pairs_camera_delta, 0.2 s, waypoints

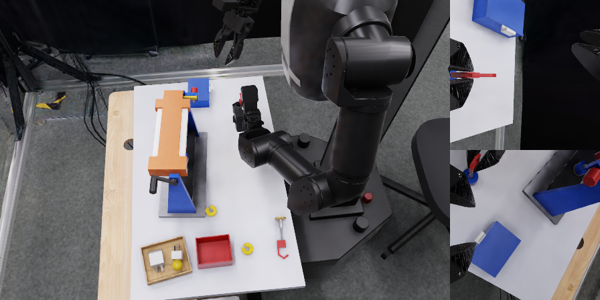R -9 -305 1376, -38 74 56, -65 -64 41, 44. L 54 -160 1416, -13 -47 87, 99 -12 8, 7. Camera 1192, 0 -53 -85

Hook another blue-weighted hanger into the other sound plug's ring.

R: position x=+0 y=+0 z=+0 grip=+1 | L: position x=+1 y=-2 z=-5 rotation rx=-0.2 ry=+0.0 rz=+0.0 grip=-7
